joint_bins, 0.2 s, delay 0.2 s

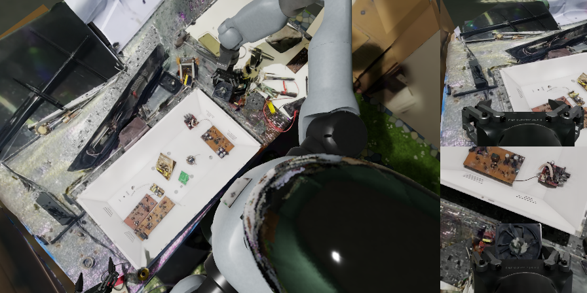R joints -140 -42 51 84 33 13 -38, 401 -359 81, -8 25 -96, 96 28 0, 82. L joints 112 -69 -90 -114 -13 28 68, 292 459 223, 74 -31 -60, -38 -93 1, 102. Camera 101 35 1076, 14 -17 -97, -78 -63 0

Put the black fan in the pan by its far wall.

130 124 132 138 136 113 130 100 128 128 128 128 128 128 128 255
